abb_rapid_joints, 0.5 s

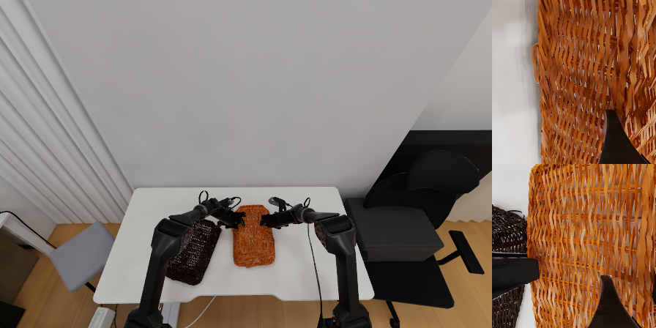R joints 14 127 -71 68 31 -46, 422 -98 116, 24 54 -80, 4 -83 -55, 33. L joints -21 134 -90 -45 39 6, 422 24 113, 8 -53 -85, 4 -85 53, 34. Camera -116 17 1105, 68 -2 -73, -2 -100 1
T_ROB_R: MoveAbsJ [13.8,126.7,-71.5,68.2,30.6,-46.2], vmax, fine, tool0;
T_ROB_R: g_MoveTo 33.2;
T_ROB_L: MoveAbsJ [-21.3,133.9,-90.2,-45.5,38.8,5.7], vmax, fine, tool0;
T_ROB_L: g_MoveTo 33.5;

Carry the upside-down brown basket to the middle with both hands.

T_ROB_R: MoveAbsJ [15.4,129.0,-71.7,71.8,29.3,-49.0], vmax, fine, tool0;
T_ROB_R: g_MoveTo 32.0;
T_ROB_L: MoveAbsJ [-21.7,135.1,-89.9,-48.2,39.0,8.5], vmax, fine, tool0;
T_ROB_L: g_MoveTo 32.5;
